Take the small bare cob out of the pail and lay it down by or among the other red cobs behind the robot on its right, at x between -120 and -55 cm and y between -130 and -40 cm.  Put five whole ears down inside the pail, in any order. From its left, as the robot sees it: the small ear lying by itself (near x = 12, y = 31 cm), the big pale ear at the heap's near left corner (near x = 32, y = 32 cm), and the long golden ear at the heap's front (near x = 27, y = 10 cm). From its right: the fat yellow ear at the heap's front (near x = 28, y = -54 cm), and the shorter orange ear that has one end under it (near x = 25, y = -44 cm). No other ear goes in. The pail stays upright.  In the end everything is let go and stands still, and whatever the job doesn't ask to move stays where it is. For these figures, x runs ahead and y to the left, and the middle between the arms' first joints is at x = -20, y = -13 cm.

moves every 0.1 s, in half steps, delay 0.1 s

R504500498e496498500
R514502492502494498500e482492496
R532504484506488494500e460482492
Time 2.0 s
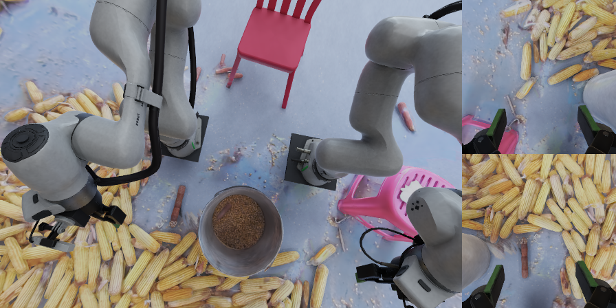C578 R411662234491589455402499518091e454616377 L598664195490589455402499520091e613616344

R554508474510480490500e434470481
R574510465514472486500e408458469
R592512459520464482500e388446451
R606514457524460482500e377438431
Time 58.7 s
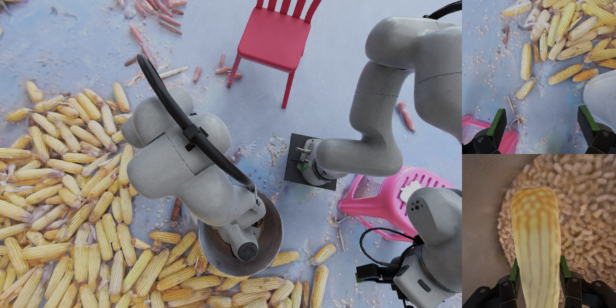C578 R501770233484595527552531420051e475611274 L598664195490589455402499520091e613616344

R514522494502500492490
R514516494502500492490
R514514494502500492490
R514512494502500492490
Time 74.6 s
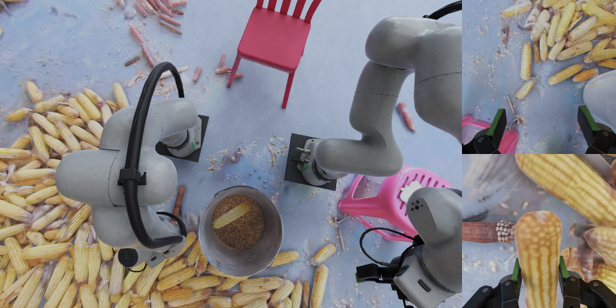C578 R420772209501600505487505401047e445612262 L598664195490589455402499520091e613616344

R512464494
R516468494
R518468494
R518468492
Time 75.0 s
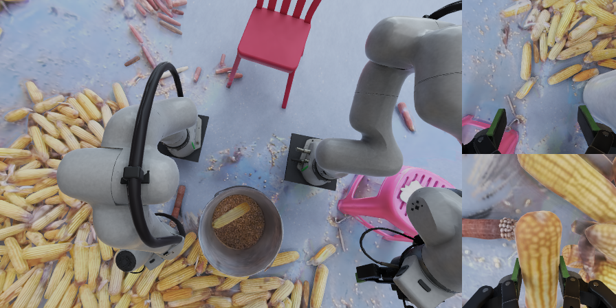C578 R419771209501600508486508401047e446611263 L598664195490589455402499520091e613616344

R516468492
R516470492
R512478496
R506486500
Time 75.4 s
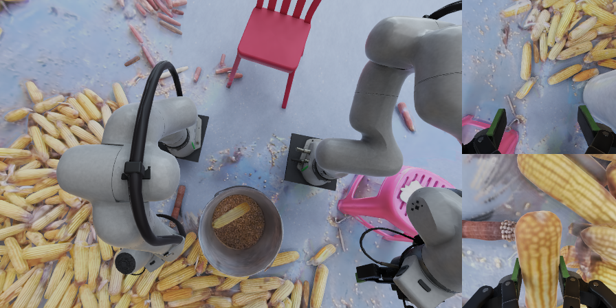C578 R421768208502600507486508401047e447610264 L598664195490589455402499520091e613616344

R500496506
R498502508
R498506508
R498506506
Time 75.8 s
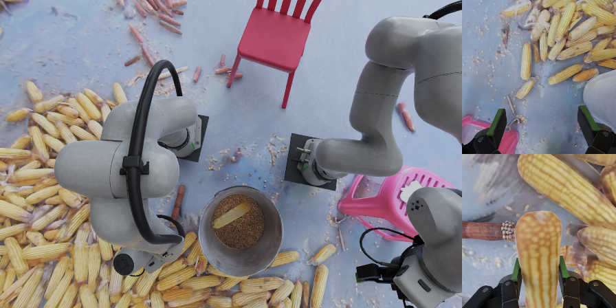C578 R422766208503600507486508401047e446608266 L598664195490589455402499520091e613616344

R498504500
hold
R498502496
R498502496
R498502496
R498502496
R500502496
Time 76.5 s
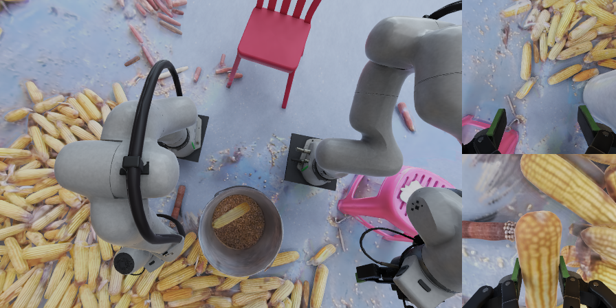C578 R422766209503600508486508401047e446608266 L598664195490589455402499520091e613616344

hold
hold
hold
hold
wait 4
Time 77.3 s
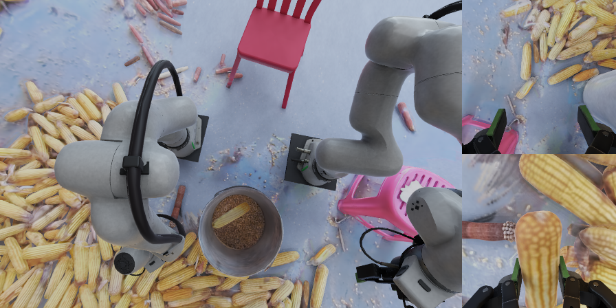C578 R422766209503600507486507401047e447608266 L598664195490589455402499520091e613616344

R506474496
R514446490500498500490
R526400482
R542360478500498496490
R552332476500498494490
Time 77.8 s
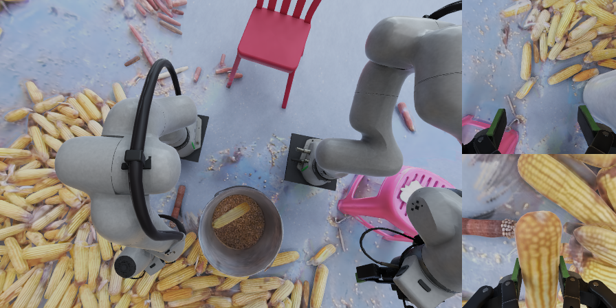C578 R422761206500600507488507401047e447606269 L598664195490589455402499520091e613616344

R542364488500500492490
R540362492500502492490
R538360494502500494490
R542348490
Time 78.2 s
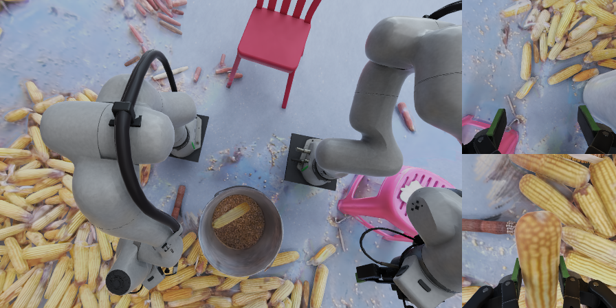C578 R428744202501600506490506401047e446598282 L598664195490589455402499520091e613616344

R550334484502498496490
R554326482
R560328486500494494490
R568332491500492494490
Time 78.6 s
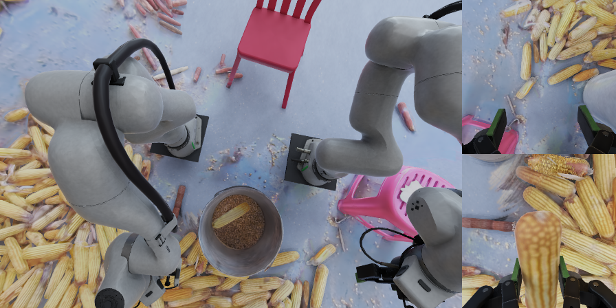C578 R435721198502600506492506400047e441593296 L598664195490589455402499520091e613616344

R584344499500486494490
R598354505502482496490
R610374515502476496490
R618390521500472496490
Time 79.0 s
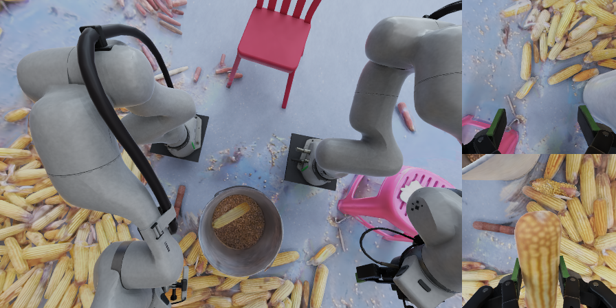C578 R448699197504600505500505400047e437590306 L598664195490589455402499520091e613616344

R610416527500472496490
R600436529500474498490
R592448531502476498490
R588460531502474496490
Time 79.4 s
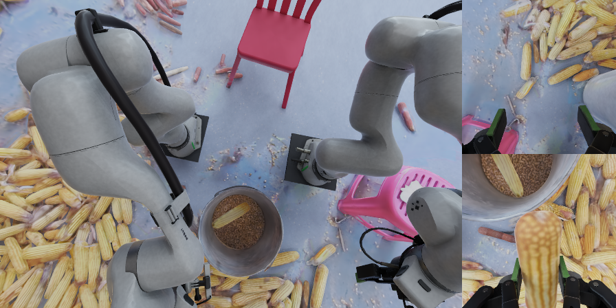C578 R465688200505600504515503401047e436590311 L598664195490589455402499520091e613616344

R590466533502474496490
R592470535502472494490
R596474537502470494490
R598478539502468492490
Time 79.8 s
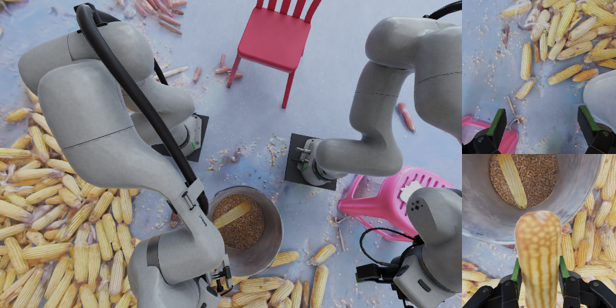C578 R478685203505600503526502404047e437590312 L598664195490589455402499520091e613616344

R598482541502468490490e494500500
R600492541502468490490e496500496
R600500539502470488490
R598506535502470488490
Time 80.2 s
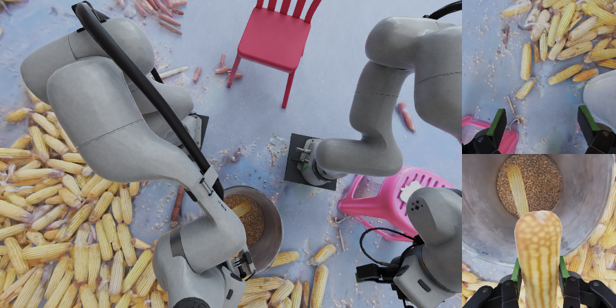C578 R492685208505600503540501408047e438590312 L598664195490589455402499520091e613616344

R592526531502472488490
R586546529502474488490
R582560527502476490490
R570576523502480490490
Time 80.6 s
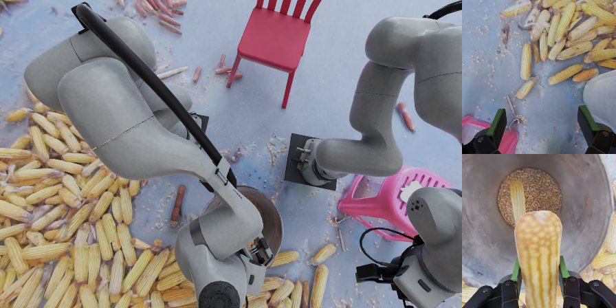C578 R504688213507600503552499414047e440590310 L598664195490589455402499520091e613616344

R558584518502482492490
R548590514504486492490
R536594510504490492490
R526596506504492492490
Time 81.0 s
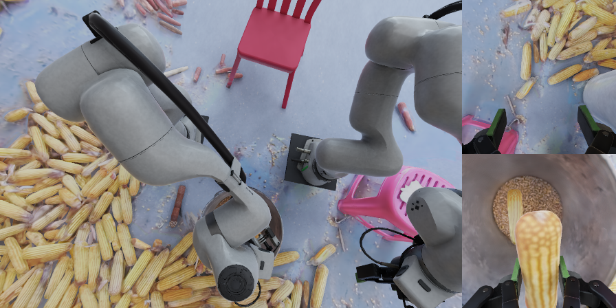C578 R511700215508600503558498419047e445590307 L598664195490589455402499520091e613616344

R520598504504494494490
R516598504504496494490
R516598502504498494490
R514598502502498494490
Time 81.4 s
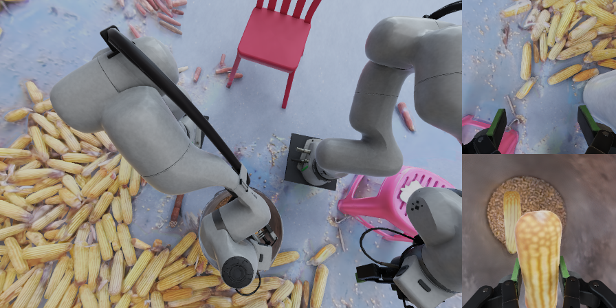C578 R512715216508600504560498420047e451592302 L598664195490589455402499520091e613616344

R514600500502498494490
R512600500
R512600500
R510600500
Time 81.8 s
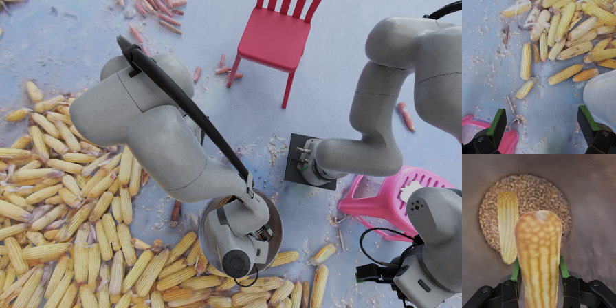C578 R512728216509600504560498420047e457594296 L598664195490589455402499520091e613616344

R510602498
R508602498
R508604496
R506604494
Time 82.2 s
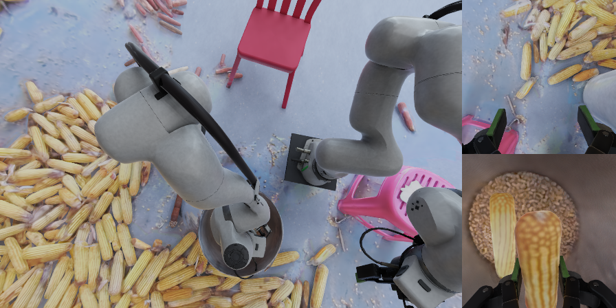C578 R513744217509600504560498420047e467599289 L598664195490589455402499520091e613616344

R506602490
R510596484
R512588480
R514576480
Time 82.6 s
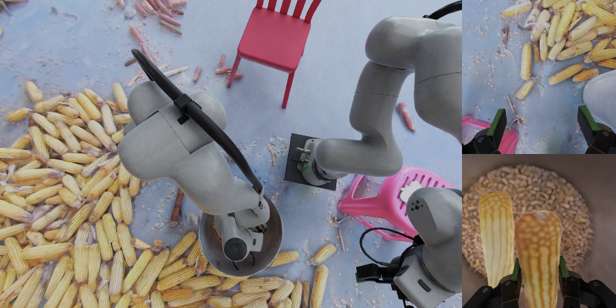C578 R513758218509600504560498420047e474606282 L598664195490589455402499520091e613616344

R516564482
R516550482
R514540484
R514532486
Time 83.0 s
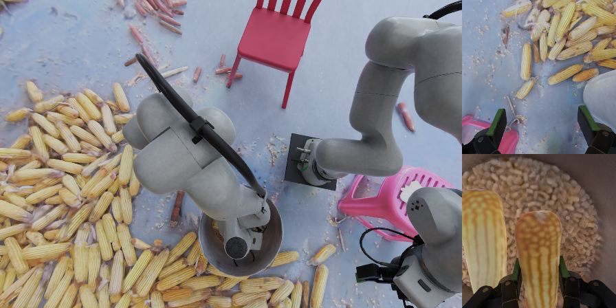C578 R513767217508600504560498420047e478611276 L598664195490589455402499520091e613616344

R512528486
R510526488
R510526488
R510526490
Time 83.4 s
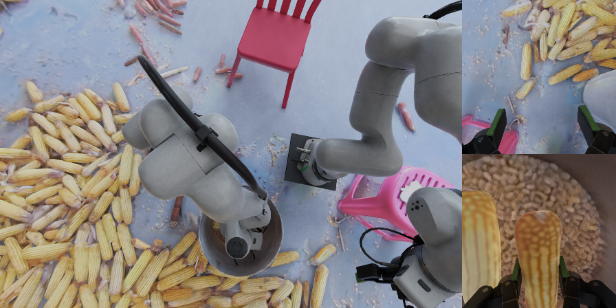C578 R514771216509600504560498420047e480614274 L598664195490589455402499520091e613616344

R510524490
R508518492
R508512492
R508508492
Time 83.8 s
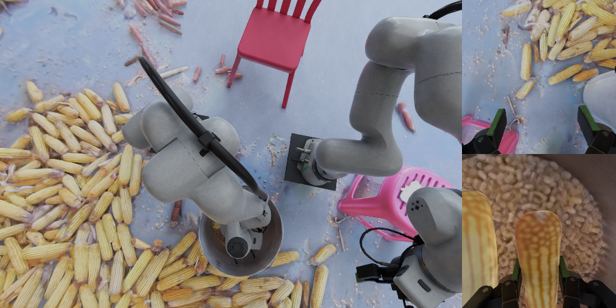C578 R514773216509600504560498420047e481616273 L598664195490589455402499520091e613616344

R508506492
R506504492
R504504494
R502504496
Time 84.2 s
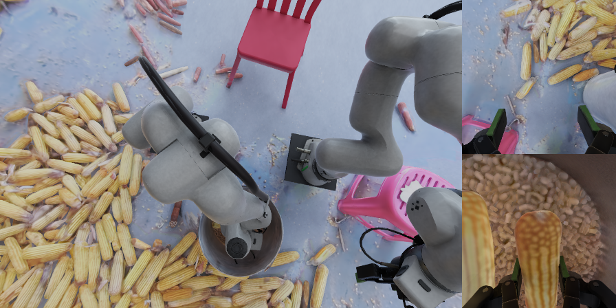C578 R515774215510599504560497420047e481616272 L598664195490589455402499520091e613616344

hold
hold
R502500504
R502498504
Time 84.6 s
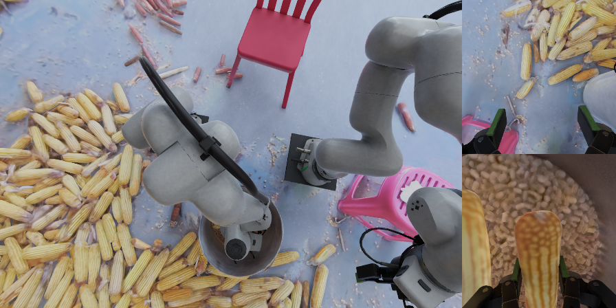C578 R515774215511599504560497420047e481617271 L598664195490589455402499520091e613616344

R500498504
hold
hold
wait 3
R500496500500500500514 L500500500500500500487
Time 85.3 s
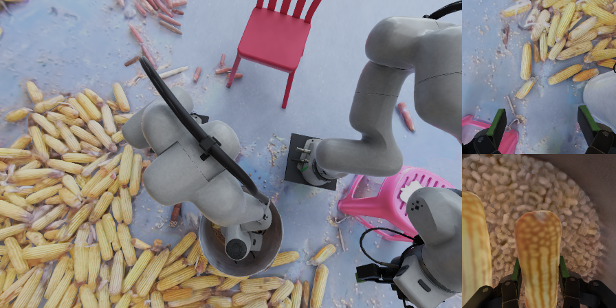C578 R515774215511599505560497420047e481617271 L598664195490589455402499520091e613616344

R500496500500500500511 L500500500500500500487
R498496500500500500511 L500500500500500500490
R498496500500500502505
R494472504
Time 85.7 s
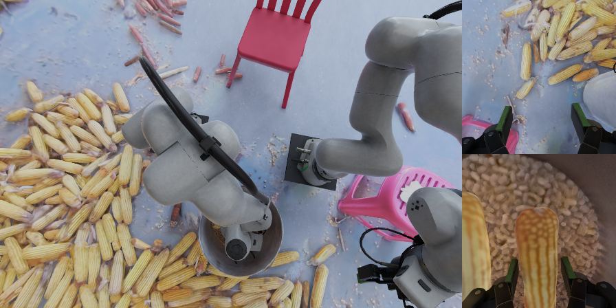C578 R516774215511599505560497420058e481617271 L598664195490589455402499520078e613616344

R490448506
R490422508
R488404514
R486394520
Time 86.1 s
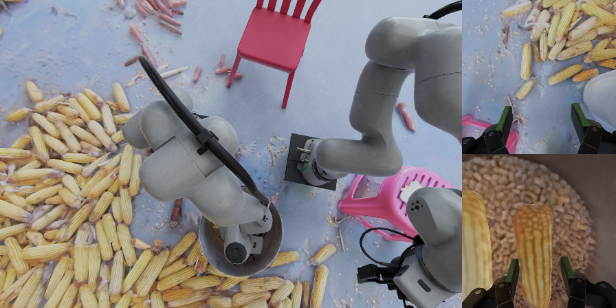C578 R516769213512599505560497420058e479614274 L598664195490589455402499520078e613616344

R484390524
R484390524
R484422524
R484424522
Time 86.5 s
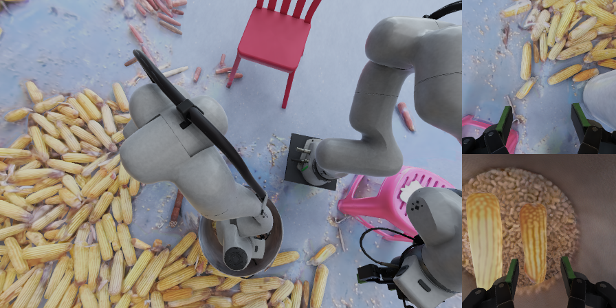C578 R516753214512599505561497421058e473605282 L598664195490589455402499520078e613616344

R484422520
R486412516
R488422514
R490418514
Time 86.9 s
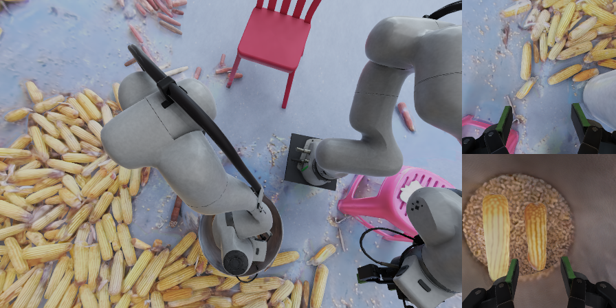C578 R515742214512599506561497421058e467600288 L598664195490589455402499520078e613616344

R488414514
R488408514
R490422512
R490420512500504504500 L492514490502504498500
